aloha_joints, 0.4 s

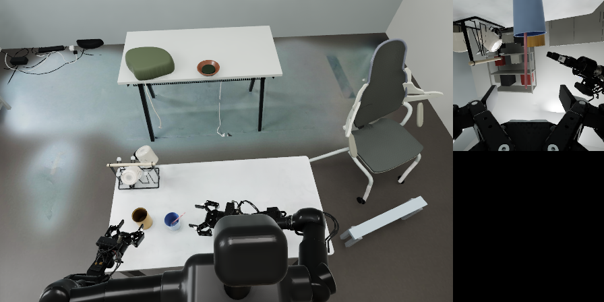R joints 60 -11 -6 88 -111 -18 -4, 313 155 176, 26 96 -13, -96 27 9, 87. L joints 29 82 -50 -98 96 43 -11, 306 412 144, 87 -25 -43, -28 -96 0, 87. Camera -94 35 1308, 54 -3 -84, -6 -100 0
[0.510, 1.430, -0.876, -1.716, 1.682, 0.750, -0.188, 1.00, 1.055, -0.200, -0.113, 1.527, -1.940, -0.320, -0.068, 0.99]

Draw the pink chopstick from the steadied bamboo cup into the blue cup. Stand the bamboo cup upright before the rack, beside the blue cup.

[0.528, 1.425, -0.907, -1.716, 1.687, 0.743, -0.188, 1.00, 1.053, -0.203, -0.112, 1.526, -1.941, -0.323, -0.067, 1.00]
